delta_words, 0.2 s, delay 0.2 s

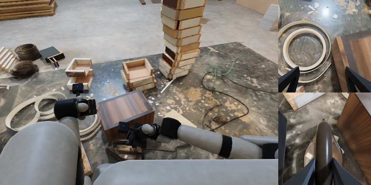R -54 609 274, -63 77 3, 3 -1 100, 25. L -260 532 405, -12 78 61, 98 0 20, 68. Base. Camera 740, 0 72 69, 100 1 0

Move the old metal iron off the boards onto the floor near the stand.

R left 1 down 2 tipaway 0 close 25 L open 2 B500500500
